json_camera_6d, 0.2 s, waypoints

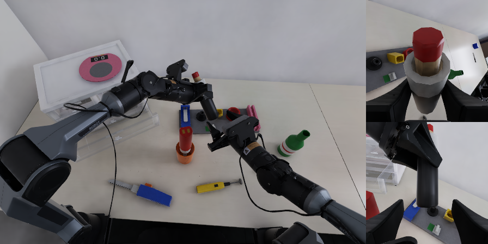R 115 -6 559, -43 -59 68, 87 -47 15, 69. L 68 -85 578, 74 1 67, 67 -9 -74, 41. Camera 709, 1 -53 -85
{"right": {"position": [0.115, -0.006, 0.559], "rotation": [-0.228, -0.664, -0.712, 0.871, -0.466, 0.155], "gripper": 0.069}, "left": {"position": [0.068, -0.085, 0.578], "rotation": [-0.047, -0.996, 0.073, 0.670, -0.086, -0.738], "gripper": 0.041}}

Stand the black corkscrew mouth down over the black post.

{"right": {"position": [0.114, -0.003, 0.561], "rotation": [-0.232, -0.665, -0.710, 0.870, -0.469, 0.155], "gripper": 0.070}, "left": {"position": [0.068, -0.085, 0.578], "rotation": [-0.048, -0.996, 0.072, 0.670, -0.086, -0.737], "gripper": 0.000}}
